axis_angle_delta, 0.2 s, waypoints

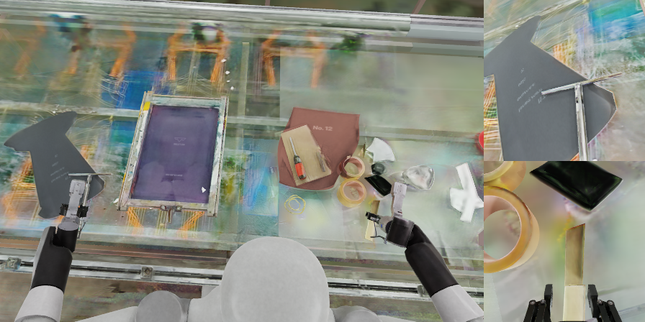R 388 -458 61, 44 -12 -89, -27 -96 0, 42. L 356 686 83, 61 38 -69, 7 -90 -43, 31. Camera 23 53 1254, 43 1 -90, 6 -100 1

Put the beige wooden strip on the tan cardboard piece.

right position: -0.7 -0.7 -0.3; rotation: -0.07 0.20 -0.98 2.1; gripper: 4.3
left position: 0.0 0.0 0.0; rotation: -0.23 0.69 -0.69 0.1; gripper: 3.1
